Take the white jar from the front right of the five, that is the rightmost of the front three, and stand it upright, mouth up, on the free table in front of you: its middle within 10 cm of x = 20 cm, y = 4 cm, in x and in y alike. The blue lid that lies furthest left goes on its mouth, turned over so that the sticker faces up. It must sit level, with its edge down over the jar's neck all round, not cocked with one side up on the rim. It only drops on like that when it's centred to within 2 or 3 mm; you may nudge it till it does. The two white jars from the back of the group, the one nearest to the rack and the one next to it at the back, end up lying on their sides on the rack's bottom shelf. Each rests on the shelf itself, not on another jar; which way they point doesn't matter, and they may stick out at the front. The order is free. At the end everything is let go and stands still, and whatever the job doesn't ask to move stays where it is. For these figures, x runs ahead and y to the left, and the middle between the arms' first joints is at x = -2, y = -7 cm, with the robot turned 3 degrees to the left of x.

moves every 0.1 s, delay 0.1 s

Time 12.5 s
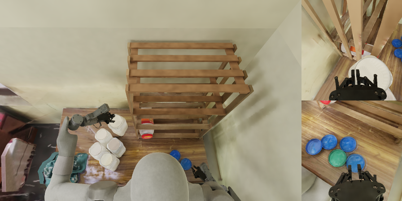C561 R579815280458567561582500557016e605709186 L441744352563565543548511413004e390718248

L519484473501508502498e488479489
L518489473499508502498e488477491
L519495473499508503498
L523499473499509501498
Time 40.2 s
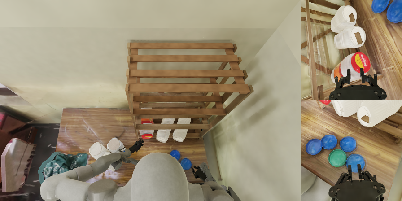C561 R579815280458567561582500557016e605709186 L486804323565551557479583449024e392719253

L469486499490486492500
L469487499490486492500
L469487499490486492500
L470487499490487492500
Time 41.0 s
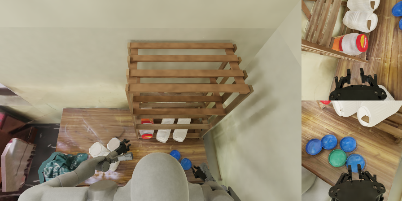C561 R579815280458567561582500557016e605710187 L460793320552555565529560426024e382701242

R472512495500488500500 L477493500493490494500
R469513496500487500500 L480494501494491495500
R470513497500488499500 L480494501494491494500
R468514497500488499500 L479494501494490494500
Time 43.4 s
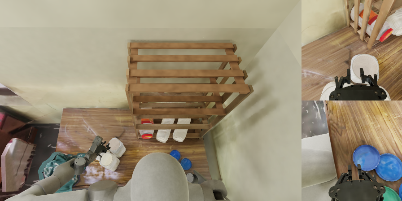C561 R523840268430571512517500599016e599737209 L422788318535566566587502452024e380679234

R493502500500498500500 L494499501
R495502500500498500500 L495499501499498500500
R496501500 L496499502
R498500501 L498498502
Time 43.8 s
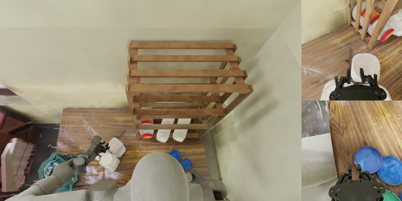C561 R521841267430571510514500599016e598738210 L420788318534567566589500454024e380678233

L499498502
L499498501
L499498501
L498499502
L498499502
L499499502
L499498502
L499498502
L499499502
L499499501
L499499501
L499499501
L499499502
L499499502
hold
L499499501
L499499501
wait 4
R491509501504500497500
R481517503507499494500
R478517502507500495500
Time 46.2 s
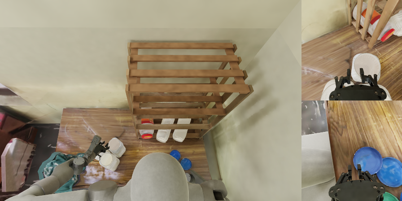C561 R519843268433573512513495599016e596740211 L420788318534567566589500454024e380678233

R482516504506500496500
R490515502503500498500
R495513503
R500511503 L506510510
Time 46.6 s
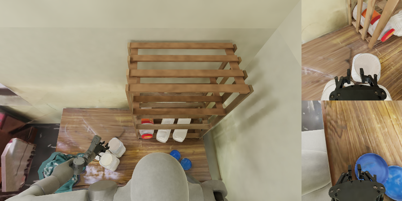C561 R513849269436575517512488599016e590743211 L420787318534567566589500454024e380678233

R500508502 L512519520
R500504502 L512515515
R500503501 L507513510
R500503501 L505518509
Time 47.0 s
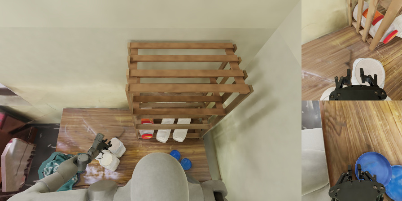C561 R513853269436575517513488598016e588745213 L423793324534567566589500454024e380686236

R500502501 L506518505
L503516501
R500500501501500500484 L501510499500501500476
R500501501501500500484 L501506497499501500476
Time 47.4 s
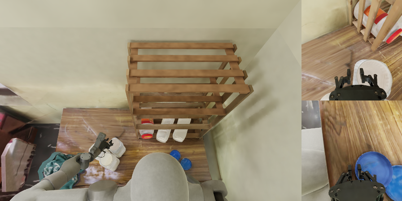C561 R513854269436575517513488598011e588745214 L424798327534567566589501454019e380692239

R500500500500500500494 L501503497499500500487
L502502497
R500485500 L502495497
R500469500 L502487497
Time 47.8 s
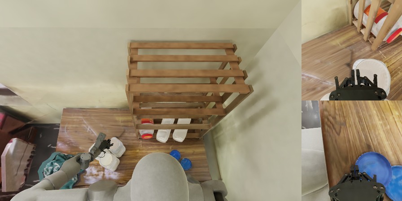C561 R513853270436575518512487598003e588745213 L424799326534567566589500454004e380692239

R501478499 L501489499
R501493498 L501496500
R502500499
R502500499
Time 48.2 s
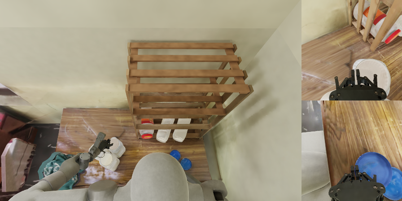C561 R513846270436575518512487598003e591742210 L424796326534567566589500454004e380689238

R502500499
R502500499
R502500499
R502500499
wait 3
R502489506507495499498 L514497497500503500497
R504479512513490499498 L527495493500506500497
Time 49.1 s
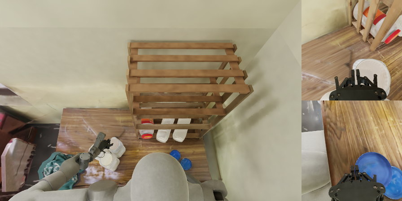C561 R513846270436575518511485598003e592742210 L425795326534567565588500453004e380690238

R504476513515488499498 L533495492500506499497
R504477513515488499498 L533497493500506499497
R503477513514488499498 L535499493500506500497
R503477515514488499498 L535500493500506500497
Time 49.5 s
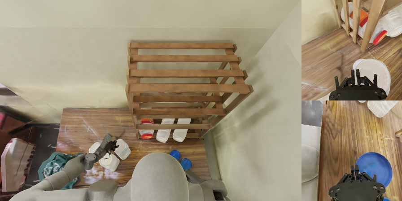C561 R515836275433571523495465594003e599738212 L438794323540568562584500446004e380691238

R502477517515488499498 L536500492500507499497
R502478517515488499498 L534500492501507499497
R501479517515489499498 L534499492501506499497
R502480519516489499498 L535500492500506500497
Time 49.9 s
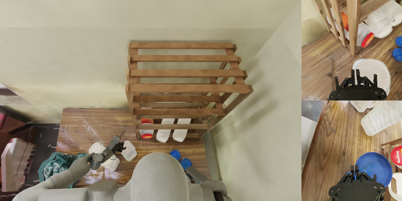C561 R516828281430567525481448584003e604736215 L450794320545567559579500439004e381695240

R501481518515488499498 L535499492500506500497
R501482519515488499498 L535499492500506499497
R500481520515488499498 L533501492500506499497
R501482519515488499498 L532503493500506499497
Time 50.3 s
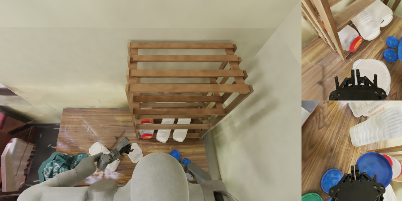C561 R516819289426561528466430563003e609734220 L465795316551567554573500431004e382701243

R501481519515488499498 L526507494500505500497
R501482519515489498498 L521510496500504500497e507521501
R501481520515489499498 L511511498e506517499
R500481519515488499498 L505511499
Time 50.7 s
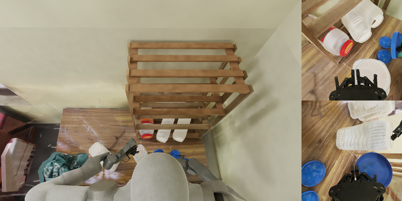C561 R516812296422556527456419539003e612733225 L475798314555567550568500426004e385708245

R501482519515488499498 L501506500500500500523
R501482519515488499498 L500503500500500500523
R503483519515489498498 L499500499500500500517
R503483520515489498498 L500496499
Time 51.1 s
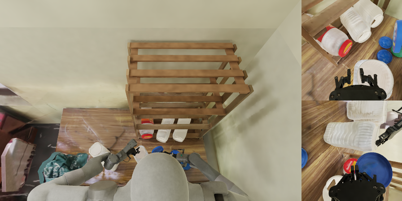C561 R516804303417550525451414512003e614731232 L476799314555567550568500426024e385710245

R502483519515488499498 L501483499
R502482520515488499498 L501473499500500499500
R502490512508494499498 L510474497503502494506
R501497505 L518482492504503490506
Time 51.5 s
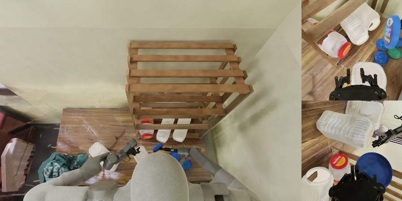C561 R517797310414546521451414487003e615730238 L478792313557565550567498426027e384707244

L522488486503504487505
L524490483502505486500
L521493485502504488500
L518494488502503489500
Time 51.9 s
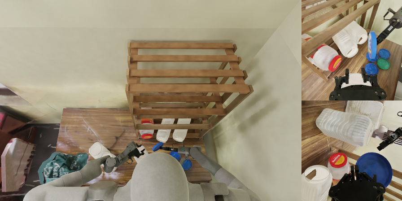C561 R517797311414546521450414486003e615730238 L487785309571550549561491421032e384707243

L515496490502503491500
L508500494501501496500
L507500495500501497500
L508497495501501495500
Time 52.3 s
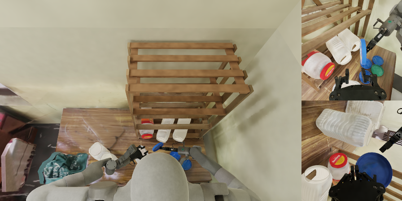C561 R517797311414546521450414486003e615730238 L493783306578540548557487419032e385710242

L508498495501501495500
L506500494500501497500
L505499496500501498500
L505499496501501497500
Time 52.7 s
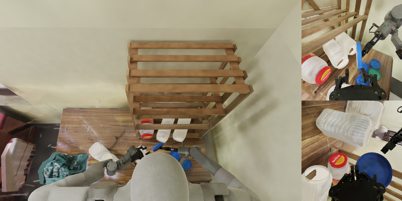C561 R517797311414546521450414486003e615730238 L496782304580535548555485418032e386712242

L505499497501501497500
L505500496500501498500
L504500497
L502501498
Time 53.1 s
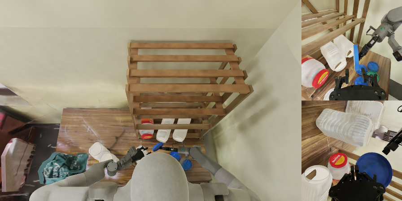C561 R517797311414546521450414486003e615730238 L498781303582532547554484417032e387713242

hold
Le501503496
Le501503496
hold
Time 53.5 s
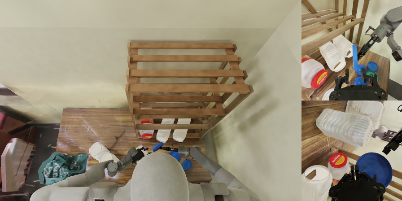C561 R517797311414546521450414486003e615730238 L498781303583532547553484417032e387714242

hold
hold
L511502504501500500500
L522504508502499501500
L520502509502499500492
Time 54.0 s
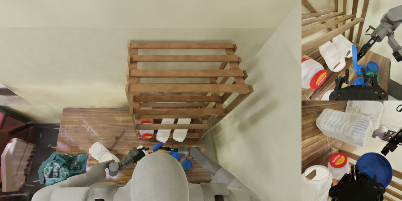C561 R517797311414546521450414486003e615730238 L501782304582532547554485417032e388716242

L514502507501499500492
L507503505500499500495
L504500502
L501500501500500500475
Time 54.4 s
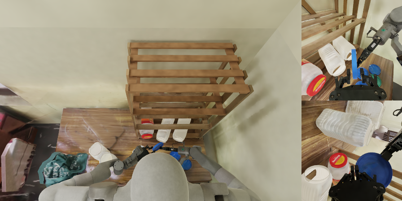C561 R517797311414546521450414486003e615730238 L506783306581531549555486418025e391721244

L500500501500500500475
L500500501500500500487
L500500501500500500490
L500500500500500500489
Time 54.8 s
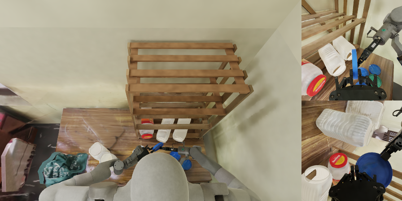C561 R517797311414546521450414486003e615730238 L506783306582532549555486418012e391722244

L500500500500500500489
R500500500500500500514
R500500500500500500513
R500500500500500500509
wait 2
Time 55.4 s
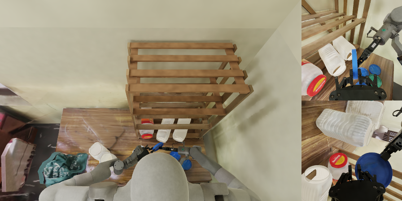C561 R517797311414546521450414486014e616730238 L506783306581532549555486418012e391722244

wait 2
R507497493
R514494486
R511497489 L495499500507502504490
R505499495 L490499499514504508490
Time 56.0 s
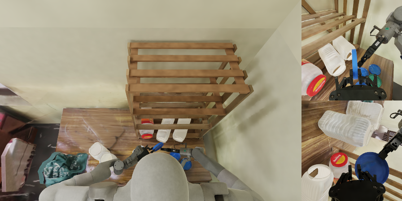C561 R520796308414547521450414486014e618727237 L506783306581532549554488417012e391721244

R502499498 L486498498516504509490
R503499498 L486498497515504509490
R503499498 L487499497515504509490
R503499498 L487499497515504509490
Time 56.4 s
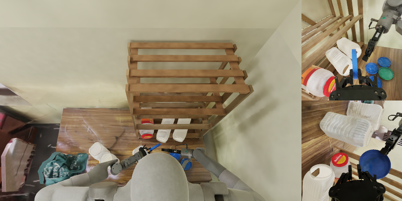C561 R522796307414547521450414486014e619726236 L501782306580531551549515414012e389717243

R501499499 L487499497515504509490
R499500500 L487499497515504509490
R496499502501500500485 L487500496515504509490
R493499503501500500485 L486500496515504509490
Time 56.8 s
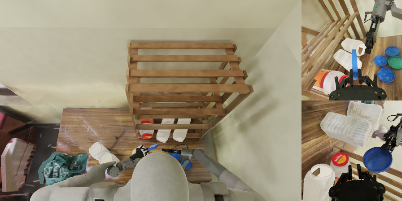C561 R522796307414547521450414486014e619725236 L496782305579531553541538417012e387714242

R489498505500500500494 L486500496515504509490
R486498506 L486500497515504509490e496493492
R483497508 L486501497515503509490e497493492
R482498508 L485500499515503509490
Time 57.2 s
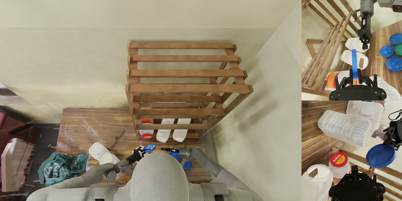C561 R518795309414547522449415486000e617729237 L490781303578529555527564428012e385710240

R482498509 L486501498515504510490
R482498509 L486503497515504510490
R482498509 L486504496515503509490
R481498509 L485505497515503509490
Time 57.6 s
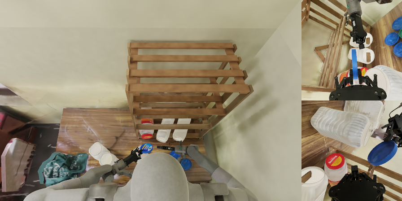C561 R511795313414547522450415486000e612733240 L485781302578527557513582445012e384708238

R481498509 L485507497514504510490
R482497508 L485507497515504510490
R483498507 L487507497514503509490
R485499507 L489508497511503507490
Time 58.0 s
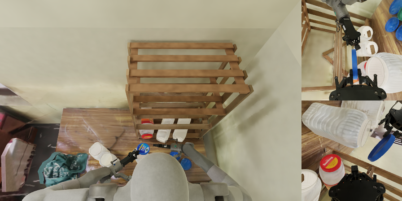C561 R504795316414547522450415486000e608737243 L480783301577525559497593464012e384706238

R488499506 L491506498509503506490
R493499503 L494504499505501503490
R494499502 L496503498504501502490
R494499502 L496504498505501503490
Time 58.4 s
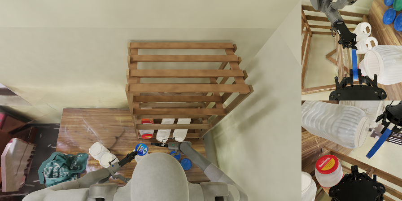C561 R500794318414547522450415486000e605739244 L477784301577523559490596475012e384706237

R493499502 L496503499505501503490
R494499502 L496503498504501503490
R494499502 L496503498504501503490
R494499503 L496503498505501503490
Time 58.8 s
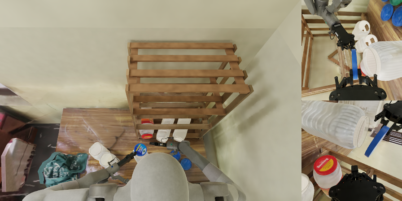C561 R498794319414547522450415486000e603740245 L475785300577523559485597482012e384706237

R495500502 L497502499503501502490
R497500500 L499501499
hold
hold
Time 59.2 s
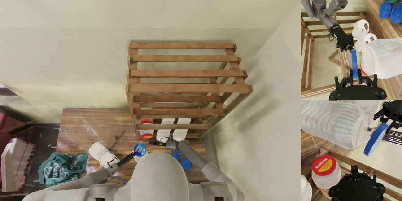C561 R497794320414547522450415486000e602741246 L474786300577522559483597486012e384707237

hold
R494502495 L501506496
R488505490 L503511492
R488505490 L503513494
R491504492 L501512498
R493505494 L500510499
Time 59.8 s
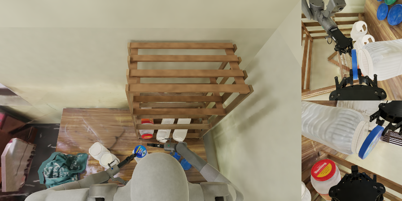C561 R493796317414547521450415486000e601742245 L475790298577523559482597486012e385709237

R492506493 L501509499
R493504494 L500506498
R495502496 L499503498
R497501497 L499502497
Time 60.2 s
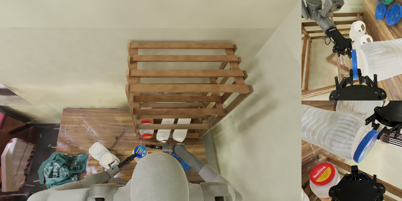C561 R491797315414547521450415486000e600743244 L474793298577523559482597486012e386712237

R497501497 L499501497
R497500497 L499500498500500500514
R496499497 L499499499500500500505
R495500496 L494499495
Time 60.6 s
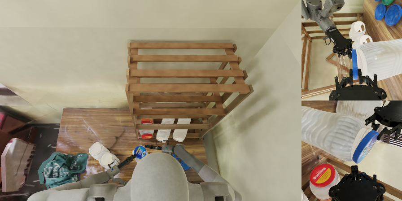C561 R490797314414547521450415486000e599743244 L474793298577522559483598486016e386711237

R494500495 L488501491
R493500494 L485499488
R493500494 L483497488
R501498500 L484492488500500501529
